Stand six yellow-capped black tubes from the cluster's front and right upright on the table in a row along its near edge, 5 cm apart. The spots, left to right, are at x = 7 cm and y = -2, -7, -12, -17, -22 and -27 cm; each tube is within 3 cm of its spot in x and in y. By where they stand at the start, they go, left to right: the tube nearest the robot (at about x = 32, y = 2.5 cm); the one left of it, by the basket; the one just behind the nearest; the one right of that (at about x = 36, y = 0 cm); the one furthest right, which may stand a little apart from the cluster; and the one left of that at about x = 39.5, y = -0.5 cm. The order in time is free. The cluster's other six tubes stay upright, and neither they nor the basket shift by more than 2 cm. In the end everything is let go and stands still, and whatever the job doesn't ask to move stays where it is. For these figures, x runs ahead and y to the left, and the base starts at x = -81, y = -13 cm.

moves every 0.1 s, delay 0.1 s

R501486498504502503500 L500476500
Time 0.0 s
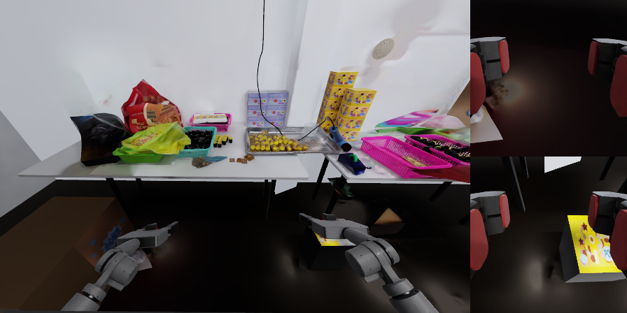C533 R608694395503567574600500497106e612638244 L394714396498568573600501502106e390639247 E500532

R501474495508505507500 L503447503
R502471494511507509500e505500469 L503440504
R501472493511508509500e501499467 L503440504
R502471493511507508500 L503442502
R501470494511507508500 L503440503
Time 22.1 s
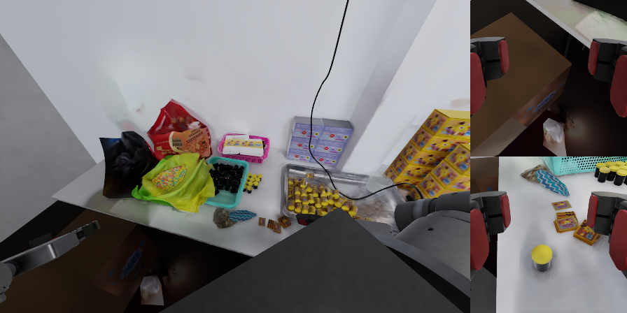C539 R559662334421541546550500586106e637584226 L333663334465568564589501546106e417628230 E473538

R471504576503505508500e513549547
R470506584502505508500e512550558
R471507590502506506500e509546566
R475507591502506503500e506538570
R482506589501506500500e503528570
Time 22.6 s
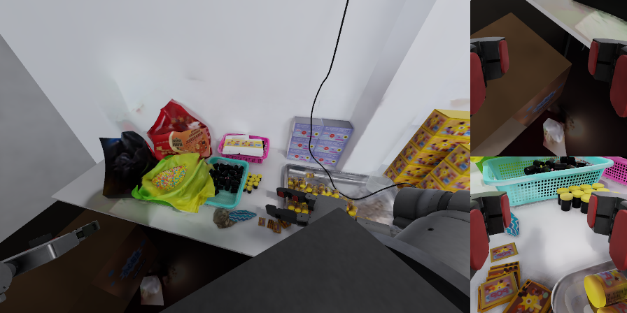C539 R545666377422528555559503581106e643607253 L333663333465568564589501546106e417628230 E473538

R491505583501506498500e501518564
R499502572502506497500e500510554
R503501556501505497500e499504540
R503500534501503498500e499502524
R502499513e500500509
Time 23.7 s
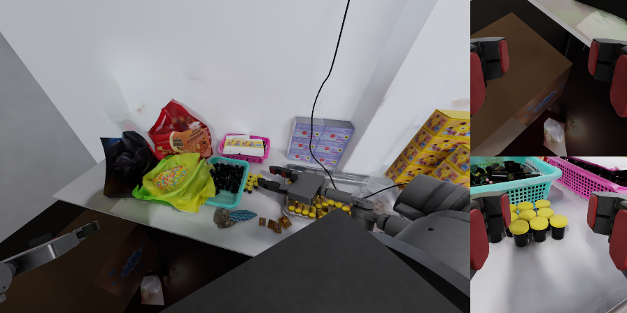C539 R543668416429530564567499574106e644615283 L333663333465568564589501546106e417628230 E473538

R494506511
R495505509
R495505508
R494507509
R493507511
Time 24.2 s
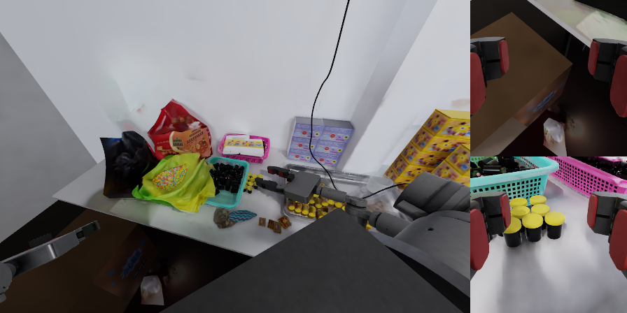C539 R541671421430530564567499574106e641617287 L333663333465568564589501546106e417628230 E473538

R494505509
R498505503
R501507499
R502508498
R503508497
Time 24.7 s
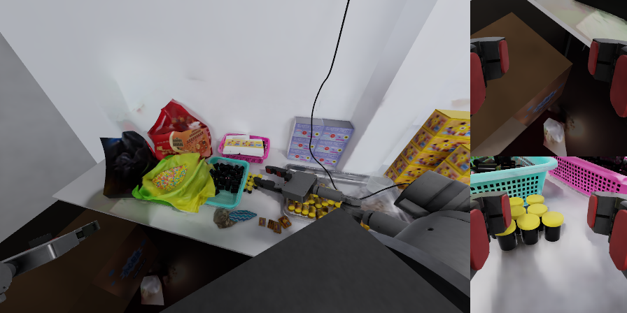C539 R539673424429530564567500574106e638620290 L333663333465568564589501546106e417628230 E473538

R506505494
R508502493
R507502494
R506502495
R507503494
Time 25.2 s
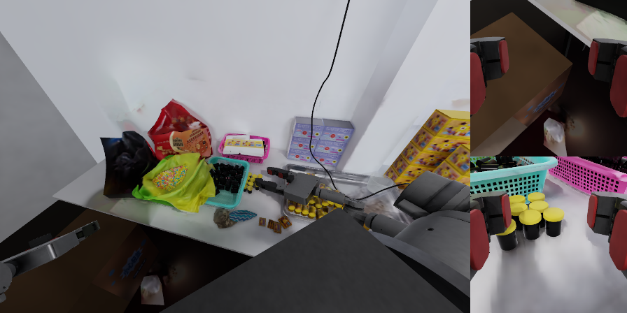C539 R541674421429528564567501574106e638620288 L333663333465568564589501546106e417628230 E473538

R507503494
R504503496
R503487498
R504472497
R504483498
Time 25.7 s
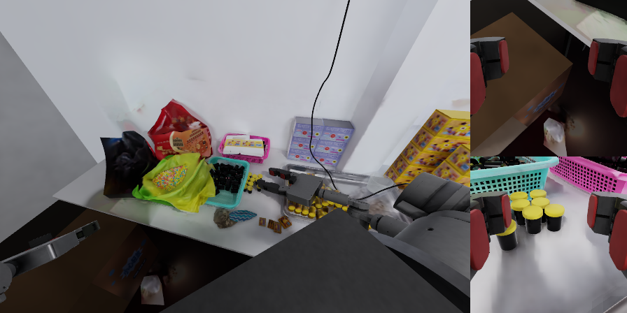C539 R543672419429530564567500574106e641618285 L333663333465568564589501546106e417628230 E473538

R501496499
hold
hold
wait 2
R500502492498499497500e510489501
R500509469495497493500e528468500
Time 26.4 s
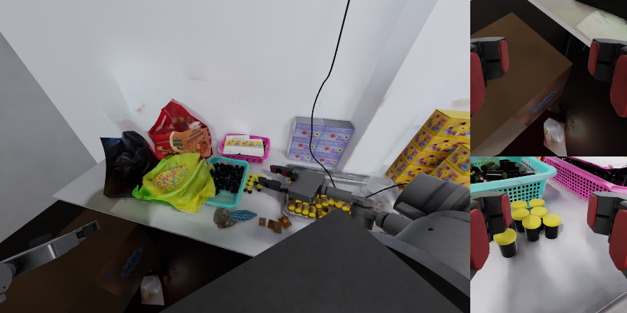C539 R544668418429531564567499574106e645613285 L333663333465568564589501546106e417628230 E473538

R498517447492494490500e537453501
R498519450492495492500e528460503
R499510476496498496500e511482502
R501503496
hold
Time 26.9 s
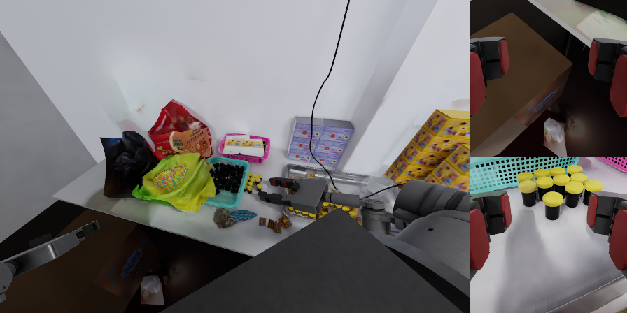C539 R542675399429545555561501579106e657599285 L333663333465568564589501546106e417628230 E473538

hold
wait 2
R497504503
R493508507
R492508508
R492508508
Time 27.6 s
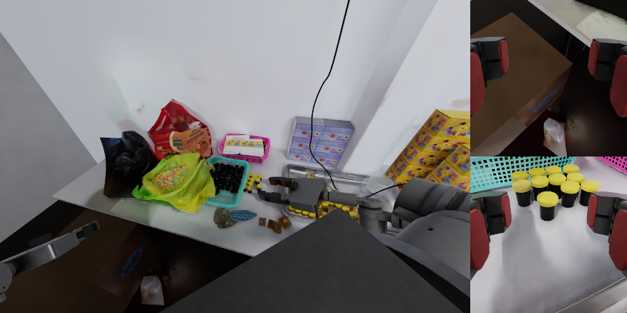C539 R541676402430545555562500579106e655601287 L333663333465568564589501546106e417628230 E473538

R494506506
R494505506
R492506508
R492505507
R494503506500499500460
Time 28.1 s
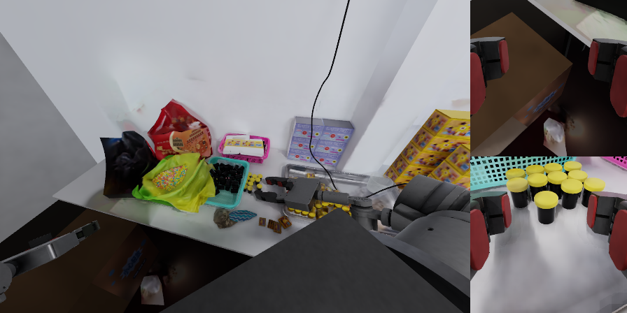C539 R537680405430545555562500579106e652604291 L333663333465568564589501546106e417628230 E473538

R495502505500499500460
R497501503500500500460
R499500501500500500460
R500500500500500500485
hold
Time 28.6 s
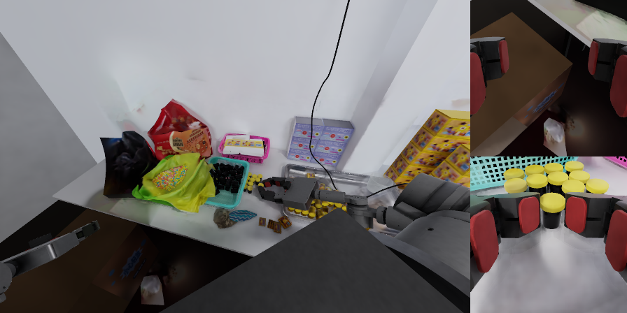C539 R536680407429545555561500579012e651605293 L333663333465568564589501546106e417628230 E473538

hold
hold
R508492494
R516484488
R517468488
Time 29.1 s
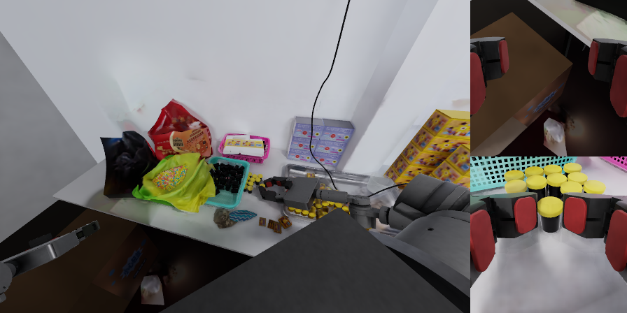C539 R538678405430545555561499579010e653603292 L333663333465568564589501546106e417628230 E473538

R514453489
R508472494
R503496498
R501502499
hold
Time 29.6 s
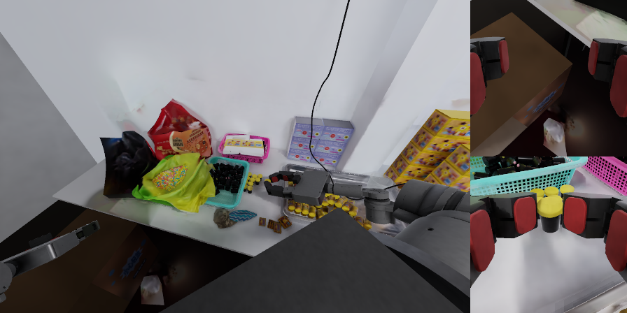C539 R542665402429545555561499579009e660592289 L333663333465568564589501546106e417628230 E473538

hold
hold
R498499495501499501500e499503496
R493497481501496502500e499505486
R488495463501493504500e498507475
R488495447502490504500e498507464
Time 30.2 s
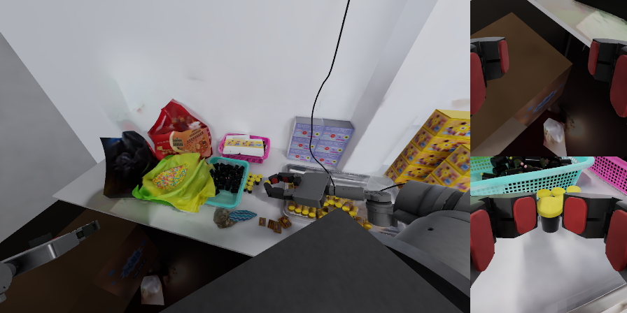C539 R541664397427543553558500581009e660592284 L333663333465568564589501546106e417628230 E473538

R494497435502489503500e496504454
R502501426502489502500e494499446
R511506421501489500500e492493443
R518509419500490498500e490487443
R522512421499491496500e489482447
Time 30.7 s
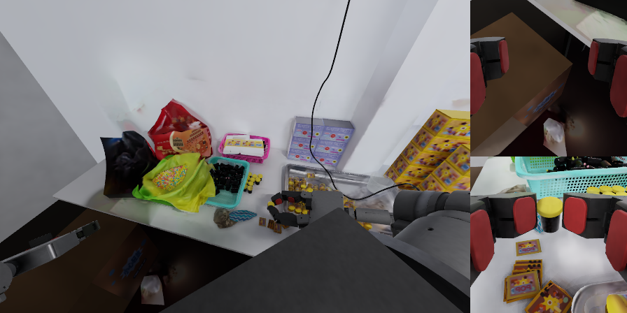C539 R540663364416538539542499591009e657593262 L333663334465568564589501546106e417628230 E473538

R522513428498493495500e488480455
R518511443497494496500e490483467
R512507465498497498500e494490482
R505503487e497496492
R501501498
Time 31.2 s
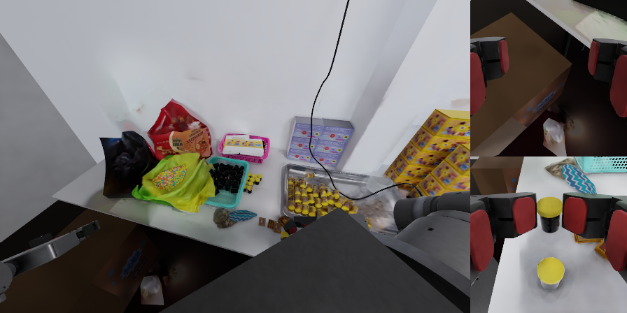C539 R549669330415545528531500595008e652585242 L333663334465568564589501546106e417628230 E473538

hold
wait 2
R501506500
R502512500
R502514500500499499500
R502514500
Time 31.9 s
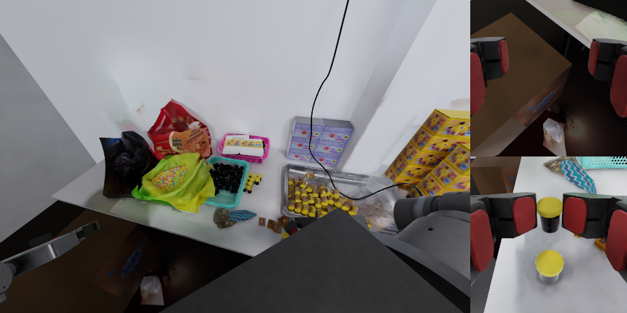C539 R550671331415545528531499595008e651586241 L333663334465568564589501546106e417628230 E473538

R502509500
R501509500
R501512500
R501513500
R500510500
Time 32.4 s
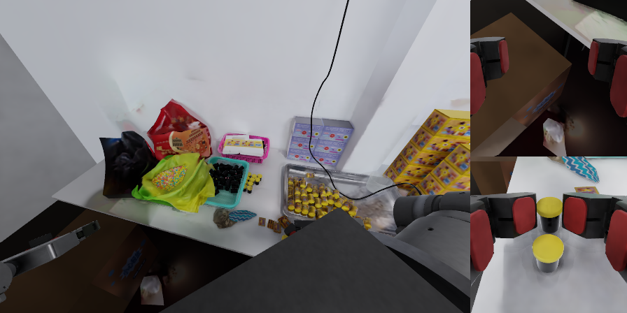C539 R551677331415546528531499595008e650589243 L333663334465568564589501546106e417628230 E473538

R500509500
R500505500500500500540
R500501501500500500540
R500492500500500500539
R500485500500500500535
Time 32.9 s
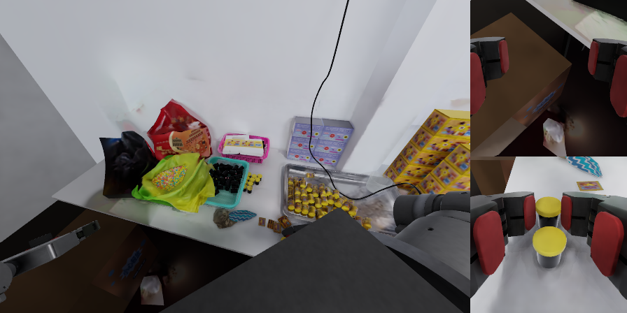C539 R551680330415546527530499595055e650591243 L333663334465568564589501546106e417628230 E473538

R500466500500500500540
R500450500500500500540
R500470499500500500507
R501495499
hold
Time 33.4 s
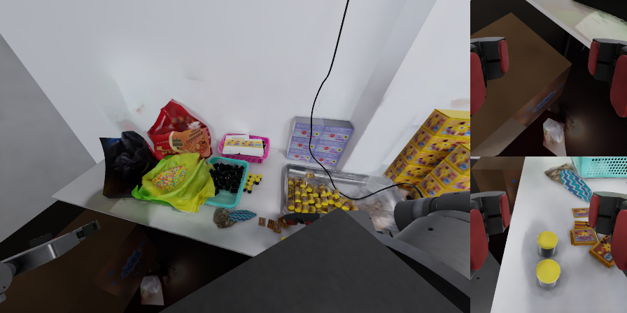C539 R551665331415545528530499595106e653581241 L333663334465568564589501546106e417628230 E473538

hold
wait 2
R498500505500501501500e499503500
R495500520503505502500e495510498
R493500538506510503500e488518493
R492499553508515504500e481527491
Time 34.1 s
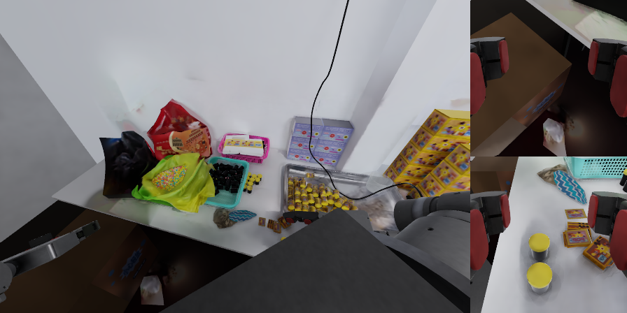C539 R550665336416543533535497593106e651585241 L333663334465568564589501546106e417628230 E473538

R491500564509518504500e475533490
R492502568508520504500e469538492
R492504567506521505500e464540494
R490507562503521505500e460540497
R486511554501520505500e457538499
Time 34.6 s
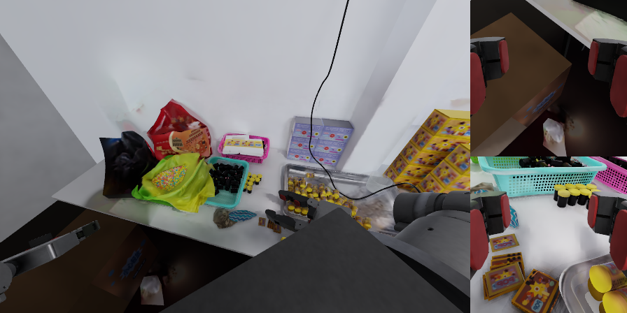C539 R546666370431531566566489574106e635602237 L333663334465568564589501546106e417628230 E473538

R481514544499517504500e456535502
R475515533496513504500e457530505
R471514524495510503500e461525506
R471511517496507503500e467519506
R475508510496504503500e475513506
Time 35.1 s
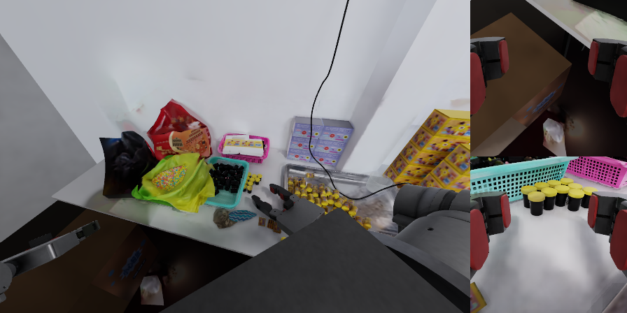C539 R534674389448530580583497555106e614618239 L333663334465568564589501546106e417628230 E473538

R484505505498502502500e486507504
R495502502e494503501
hold
hold
hold
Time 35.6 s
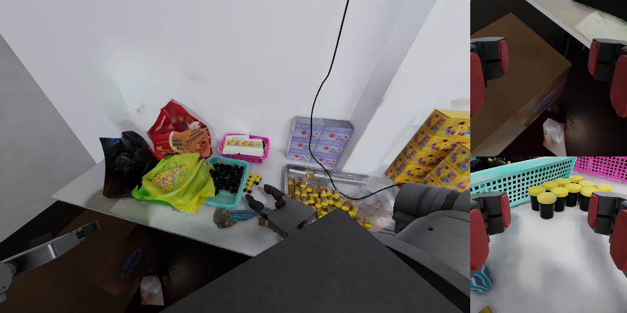C539 R528676391450531581585500553106e608622240 L333663334465568564589501546106e417628230 E473538

hold
R498502502499499499460
R497504504499498499460
R496505508500498500491
R493506510500498500500
R495504506500498500512
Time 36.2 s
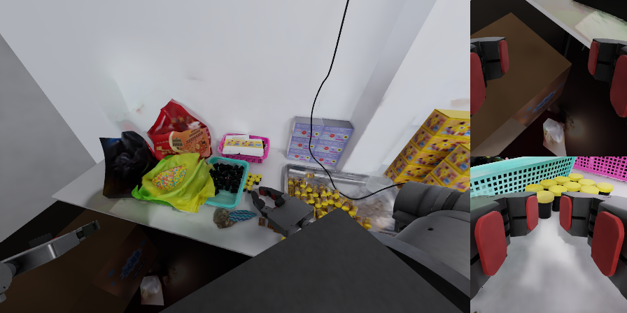C539 R527677394448532579584499555049e611623244 L333663334465568564589501546106e417628230 E473538

R496503506
R494505509
R492505511
R495504507500500500506
R495503507500500500505
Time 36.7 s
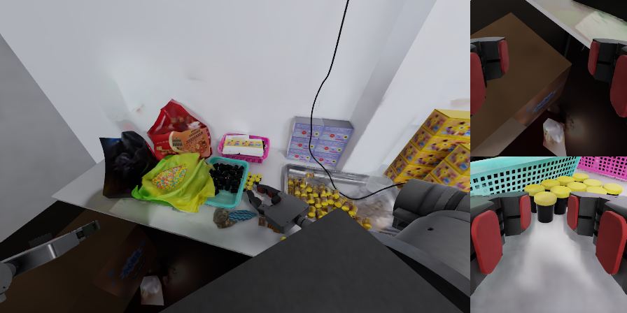C539 R524679398447532579583499556059e610627250 L333663334465568564589501546106e417628230 E473538

R493504510
R494503509
R495502506500500500505
R496502506500501500510
R498501504500500500460
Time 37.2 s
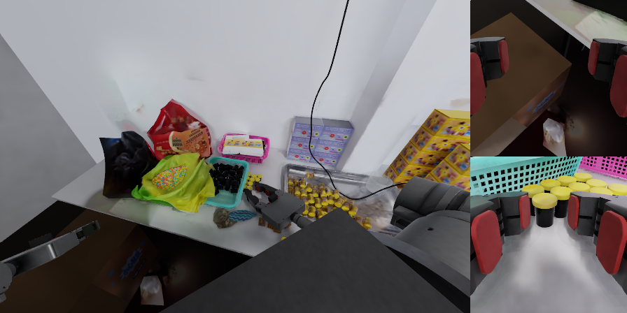C539 R522681402447532579583499556057e609629254 L333663334465568564589501546106e417628230 E473538

R499500501500500500460
R500500500500500500489
hold
hold
hold
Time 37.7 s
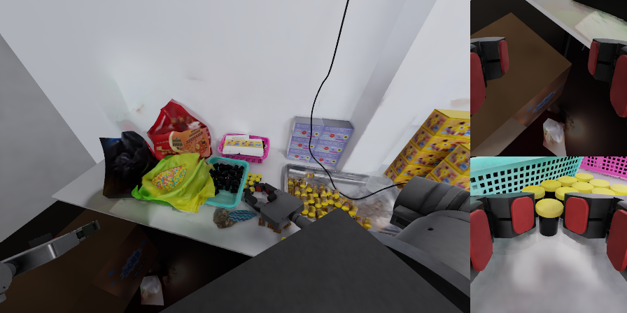C539 R521681403447532579583499556009e608629254 L333663334465568564589501546106e417628230 E473538

R506492492
R511484483
R512468483
R510454486
R505471492
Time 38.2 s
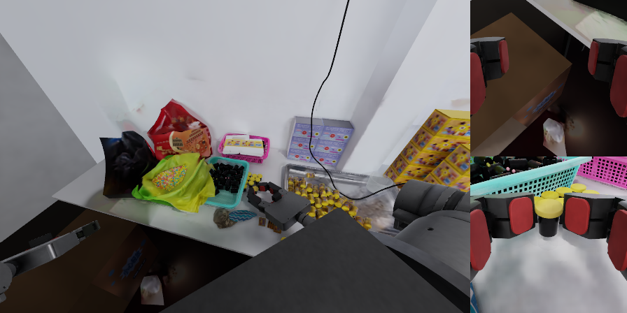C539 R525670397448532579583499556007e614625250 L333663334465568564589501546106e417628230 E473538

R501495497e510497503
R501503499e506499503
hold
hold
hold
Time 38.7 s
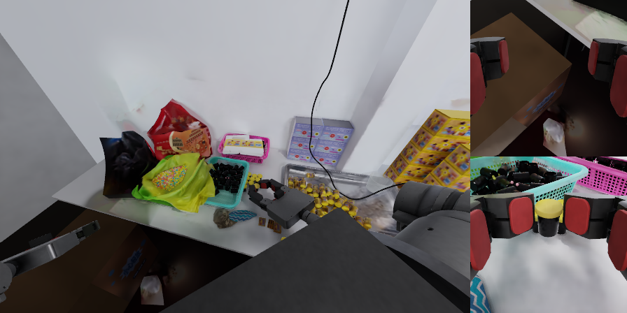C539 R525666396447532579583499556007e620623250 L333663334465568564589501546106e417628230 E473538

hold
hold
R498500495500499500500e502498497
R494500481502495500500e508492492
R488501462503489499500e516484486
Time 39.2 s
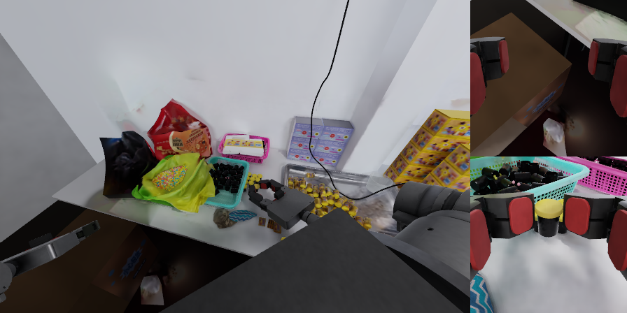C539 R525665394446531578582500557006e621621249 L333663334465568564589501546106e417628230 E473538

R482503442503484498500e522477483
R480506426501481499500e524471481
R480507416499480500500e524469482
R482507414498481500500e521471485
R487506427497484501500e516476489
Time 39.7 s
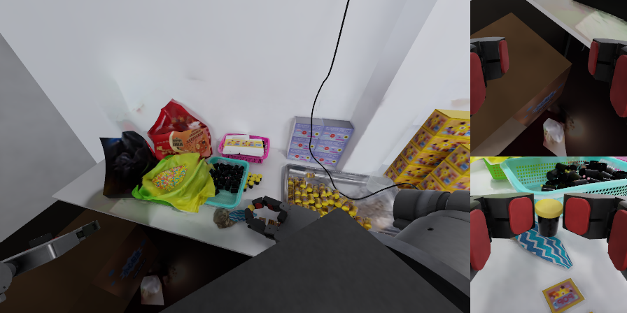C539 R514667359424530558560497580006e631609240 L333663334465568564589501546106e417628230 E473538

R493504453497490501500e510485494
R498502481499496500500e504494498
R500501497
hold
hold
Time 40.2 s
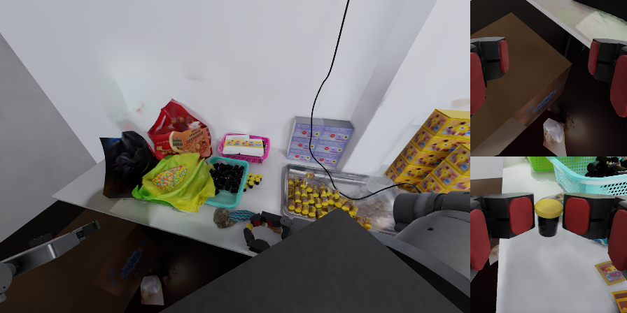C539 R511669341418531547550500587006e635603237 L333663334465568564589501546106e417628230 E473538

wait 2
R501506499
R501512499
R501514499
R501513500
R500509500
R501510500
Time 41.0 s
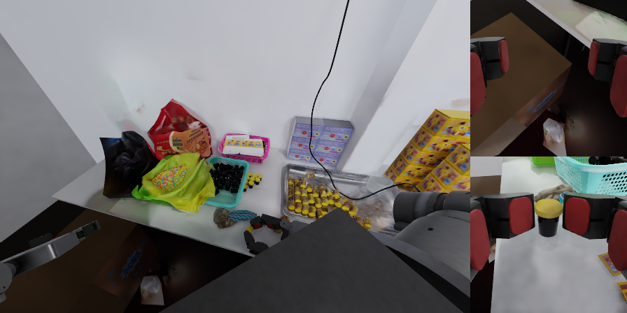C539 R512675341418532547549500587006e632605237 L333663334465568564589501546106e417628230 E473538

R501513500
R500513500
R500511500
R500510500
R500505500500500500540
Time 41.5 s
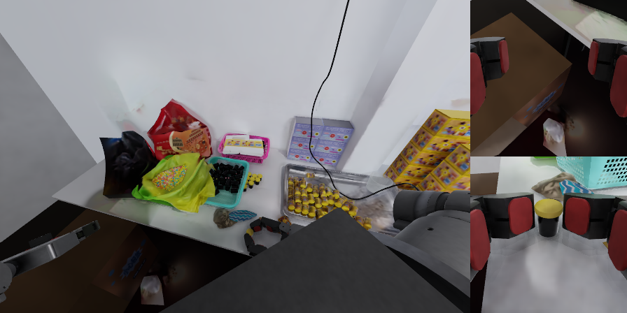C539 R512681341418531547549500587006e630608238 L333663334465568564589501546106e417628230 E473538

R500500500500500500540
R500492500500500500536
R500485500500500500536
R500466500500500500540
R500451500500500500540
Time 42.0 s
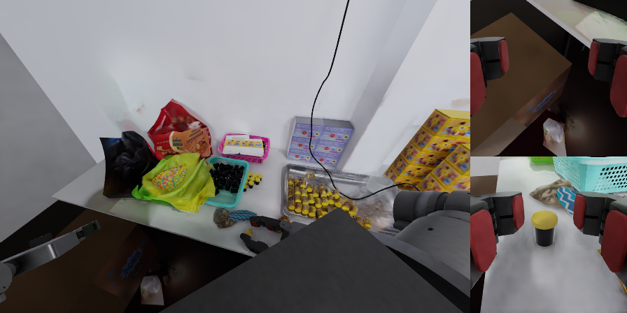C539 R512675342418531548550499587085e631607237 L333663334465568564589501546106e417628230 E473538

R500470499500500500507
R501496498
R501502499
hold
hold
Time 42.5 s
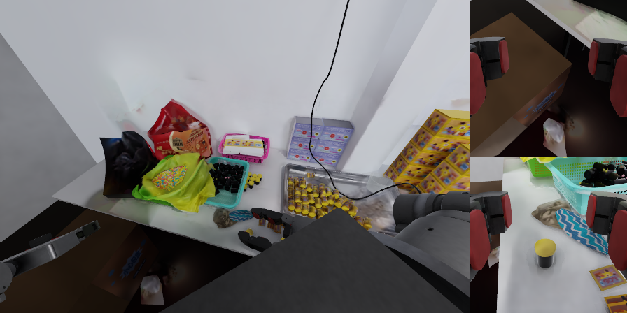C539 R512665342418531548550499587106e636601237 L333663334465568564589501546106e417628230 E473538

hold
R501500504e500503502
R503500516503500499500e498510506
R507500531507499498500e494519512
R512500545509499498500e491527518
R516500556510500497500e487533524
R521501566509501496500e484536530
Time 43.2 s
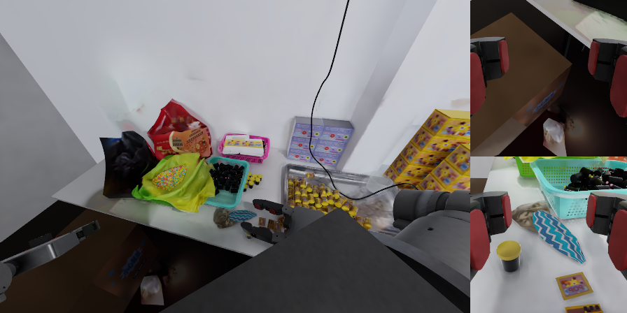C539 R516666356418529550549490587106e633610243 L333663334465568564589501546106e417628230 E473538

R526503572507502496500e481538536
R531503576505504497500e478537541
R535503576501506498500e475533544
R536502574498507500500e473529546
R533502567495508502500e473524546
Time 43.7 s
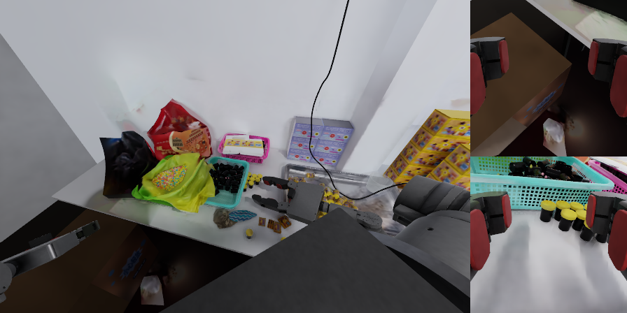C539 R532667392423529557553480582106e624626261 L333663334465568564589501546106e417628230 E473538

R527501558493508504500e474518543
R521500547493507506500e476513539
R514499536493506506500e479509532
R508499525494504505500e484505524
R504499514496502503500e491503515
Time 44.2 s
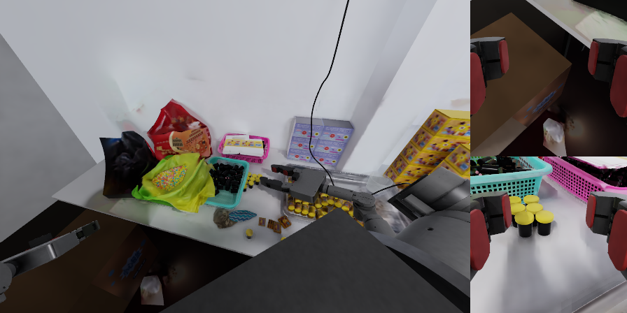C539 R547668420429531564566495575106e611635283 L333663333465568564589501546106e417628230 E473538

R501500505e497501505
hold
hold
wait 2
R497502504
R494504509
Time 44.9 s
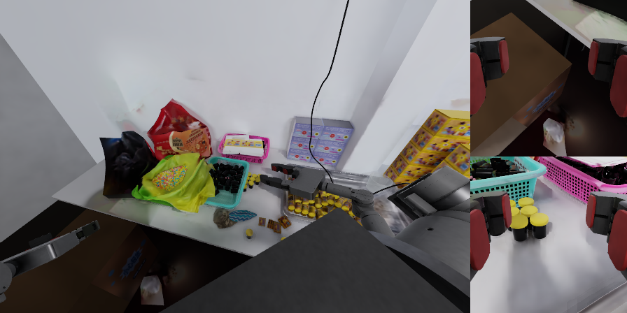C539 R547668424429531564567499574106e609636287 L333663333465568564589501546106e417628230 E473538

R492504511
R493504510
R493504510
R492504511501500501500
R492504511
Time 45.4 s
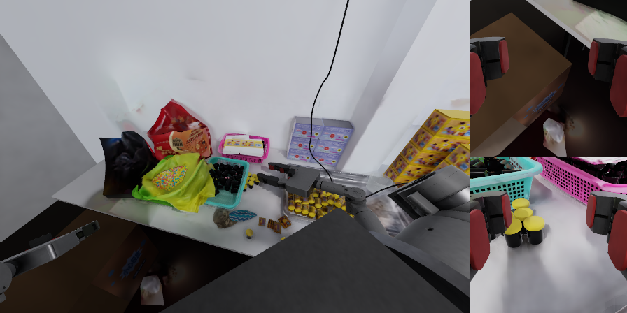C539 R543671429429531564567500574106e607636292 L333663333465568564589501546106e417628230 E473538

R494504510
R497505505
R500507500
R502508498
R504508497
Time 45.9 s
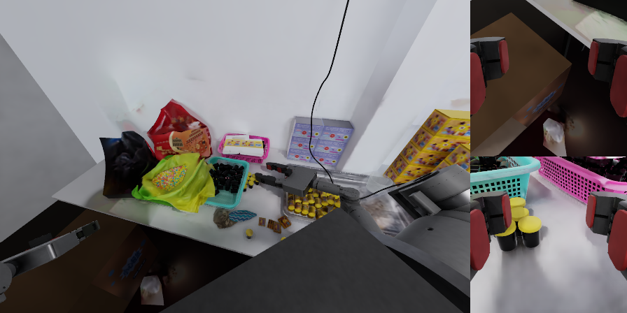C539 R541673432429530564567500574106e605636295 L333663333465568564589501546106e417628230 E473538

R506504495
R508501493
R506502494
R505502495
R506501494
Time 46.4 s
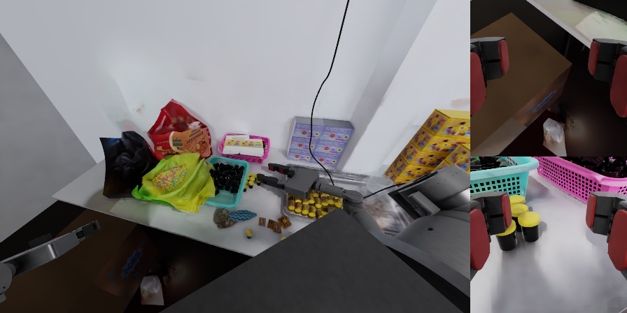C539 R544673430429529564567500574106e606636293 L333663333465568564589501546106e417628230 E473538

R507501494
R504502496
R503487497
R503472497
R502482498
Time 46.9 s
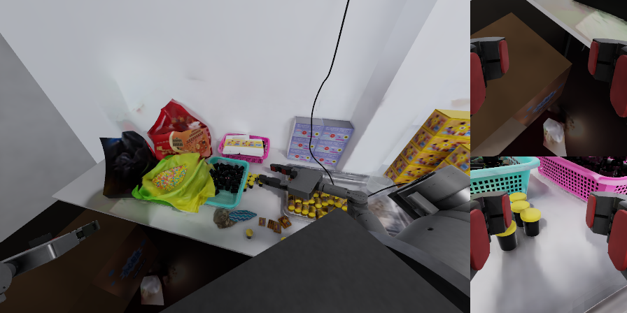C539 R547671428429530564567499574106e608636291 L333663333465568564589501546106e417628230 E473538

R501496499
hold
hold
hold
R502497502501501499500e503499498
R508489506503501498500e514496497
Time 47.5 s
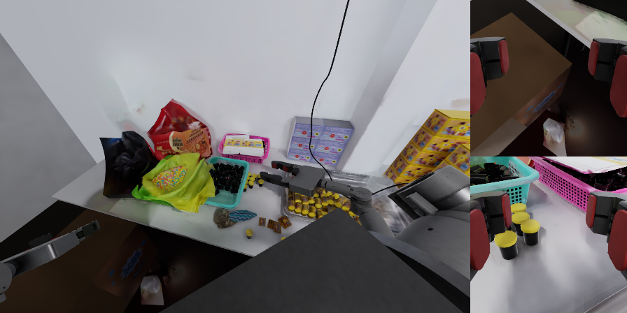C539 R548667427430529565567499574106e611635290 L333663333465568564589501546106e417628230 E473538

R513480508505501496500e528491496
R513473508507500495500e539486494
R507473503507499496500e546479493
R498480494504498497500e549473493
R491492485499498497500e549468494
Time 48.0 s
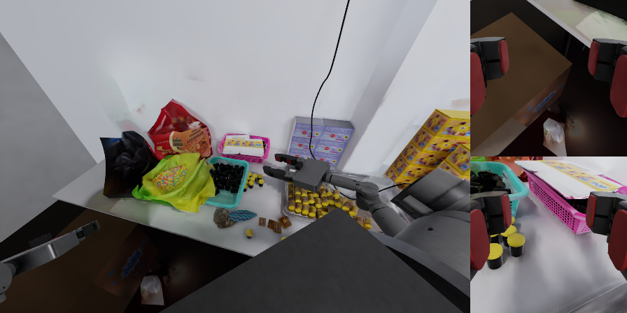C539 R551655430431528567567487573106e627628287 L333663333465568564589501546106e417628230 E473538

R487508477495498498500e546465497
R488524470492498498500e541463499
R492536465489499498500e534465501
R497541465488500498500e526470502
R501538471489501497500e518477503
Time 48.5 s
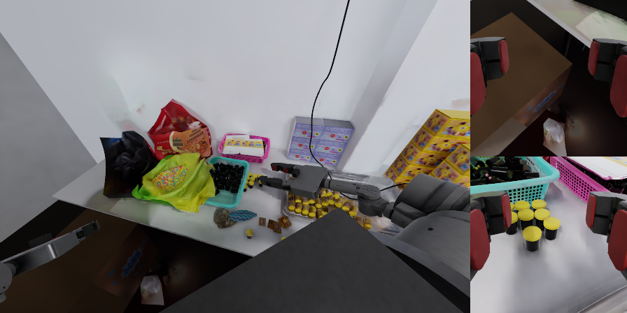C539 R545665415430538561564494577106e648611285 L333663334465568564589501546106e417628230 E473538

R502524482493501498500e510486502
R501509493e504495501
hold
hold
hold
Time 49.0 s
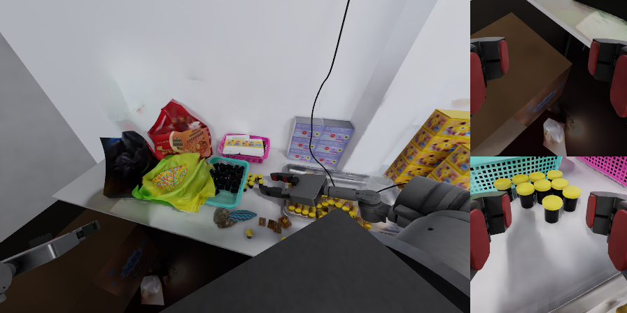C539 R545674408431545557564500577106e652605286 L333663334465568564589501546106e417628230 E473538

hold
R498504504
R495509507
R494510508
R493509507
R494506505
R494506506
